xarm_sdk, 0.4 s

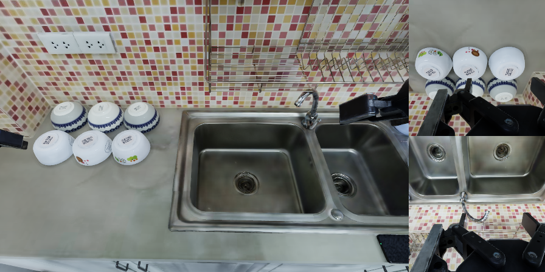R 351 -307 392, 49 -1 -87, 1 100 0, 88. L 387 502 243, 41 1 -91, -3 100 0, 88. Camera 73 -24 695, 62 3 -79, 3 -100 -2
right.set_servo_cartesian([350.6, -307.1, 391.6, -179.9, 29.4, 179.7])
right.set_gripper_position(846)
left.set_servo_cartesian([386.6, 502.3, 243.5, -179.7, 24.0, -178.0])
left.set_gripper_position(850)

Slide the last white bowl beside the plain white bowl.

left.set_servo_cartesian([390.3, 504.9, 244.1, -179.9, 26.3, -178.1])
